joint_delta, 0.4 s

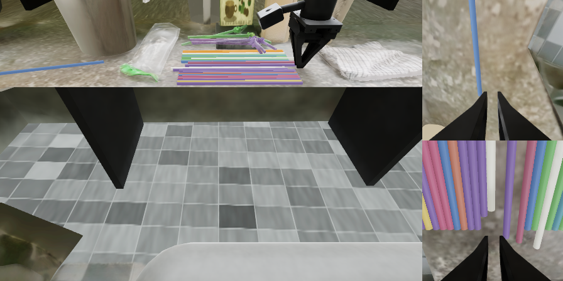R joints -115 33 -96 -76 36 26 -78, 512 -141 17, 0 0 -100, 100 2 0, 11. L joints -109 71 -95 -64 17 -2 -75, 446 510 54, 24 7 -97, -93 -26 -25, 10. Torso joints 280. Base. Camera 63 59 225, 70 0 -72, 0 -100 0

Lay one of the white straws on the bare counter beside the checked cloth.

R500500497492503501506501 L500500500500500500500501 B500500500
